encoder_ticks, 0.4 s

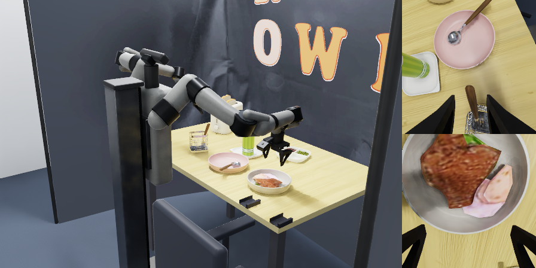R joints -39 54 -27 -87 -46 -87 -65, 470 -279 121, -1 8 -100, -11 99 8, 89. L joints -66 82 -67 -113 28 -10 -63, 418 171 238, -2 -61 -79, -96 24 -17, 33. Torso joints 560. Base. Camera -733 -1449 843, 54 77 -34, 82 -57 0
1600,2667,1739,1053,1526,1063,1311,89,1294,2975,1284,757,2371,1937,1331,33,560,0,0,2048

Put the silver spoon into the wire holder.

1600,2667,1739,1053,1526,1063,1311,89,1250,2933,1252,664,2261,2029,1354,34,560,0,0,2048
